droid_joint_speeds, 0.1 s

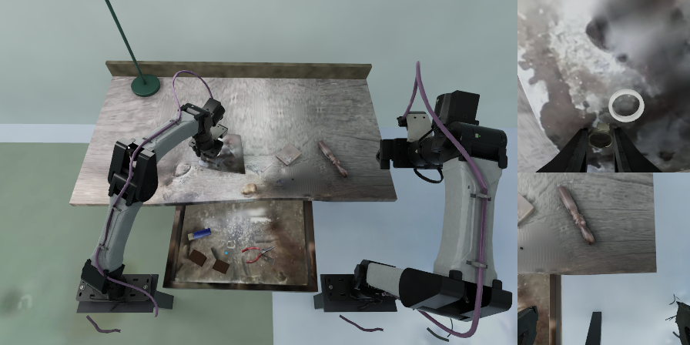R joints -13 75 91 -80 -5 -12, 275 -400 298, 45 -1 -90, 0 -100 1, 90. L joints -28 144 123 -64 -2 1, 449 121 19, 10 -1 -100, -47 -88 -4, 17. Camera -80 -41 877, 47 -2 -88, 0 -100 2

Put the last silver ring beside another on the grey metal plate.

[0.00, 0.00, 0.00, 0.00, 0.00, 0.00, 0.00, 0.03, 0.03, 0.07, -0.08, 0.01, -0.03, 0.68]
